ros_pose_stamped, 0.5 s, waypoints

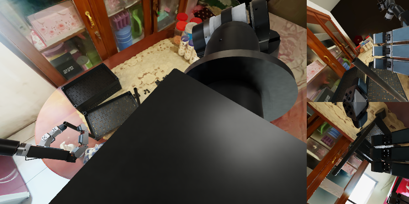R 226 -269 154, 89 -46 0, -46 -89 -2, 37, tips -111 -65 131, -107 -109 131, -81 -126 130, -58 -144 123. L 430 17 251, 54 -84 -1, -84 -54 0, 48, tips -111 64 133, -113 119 134, -88 137 135, -64 155 127. Base. Head -52 62. Camera 19 -49 876, 29 -37 -89, -79 -62 0
right_pose: {position: {x: 0.2256, y: -0.2693, z: 0.1537}, orientation: {x: 0.687, y: -0.174, z: 0.687, w: 0.160}}
right_gripper: {position: 0.0372}
right_thumb: {thumb_x: -0.1111, thumb_y: -0.0649, thumb_z: 0.1311}
right_index: {index_x: -0.1066, index_y: -0.1089, index_z: 0.1312}
right_middle: {middle_x: -0.0813, middle_y: -0.1261, middle_z: 0.1303}
right_ring: {ring_x: -0.0581, ring_y: -0.1444, ring_z: 0.1231}
left_pose: {position: {x: 0.4303, y: 0.0167, z: 0.2507}, orientation: {x: 0.625, y: -0.339, z: 0.617, w: 0.338}}
left_gripper: {position: 0.0482}
left_thumb: {thumb_x: -0.1114, thumb_y: 0.0635, thumb_z: 0.1326}
left_index: {index_x: -0.1131, index_y: 0.1186, index_z: 0.1343}
left_middle: {middle_x: -0.0884, middle_y: 0.1373, middle_z: 0.1347}
left_ring: {ring_x: -0.0641, ring_y: 0.1547, ring_z: 0.1266}
base: {forward: 0.0000, left: 0.0000, turn_left: 0.000}
head: {pan: -0.911, tilt: 1.083}

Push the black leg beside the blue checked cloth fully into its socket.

right_pose: {position: {x: 0.2256, y: -0.2693, z: 0.1537}, orientation: {x: 0.687, y: -0.175, z: 0.687, w: 0.160}}
right_gripper: {position: 0.0362}
right_thumb: {thumb_x: -0.1110, thumb_y: -0.0650, thumb_z: 0.1310}
right_index: {index_x: -0.1060, index_y: -0.1082, index_z: 0.1311}
right_middle: {middle_x: -0.0809, middle_y: -0.1255, middle_z: 0.1302}
right_ring: {ring_x: -0.0578, ring_y: -0.1439, ring_z: 0.1230}
left_pose: {position: {x: 0.4295, y: 0.0038, z: 0.2537}, orientation: {x: 0.623, y: -0.339, z: 0.620, w: 0.335}}
left_gripper: {position: 0.0304}
left_thumb: {thumb_x: -0.1113, thumb_y: 0.0673, thumb_z: 0.1297}
left_index: {index_x: -0.1017, index_y: 0.1043, index_z: 0.1291}
left_middle: {middle_x: -0.0772, middle_y: 0.1221, middle_z: 0.1291}
left_ring: {ring_x: -0.0539, ring_y: 0.1398, ring_z: 0.1213}
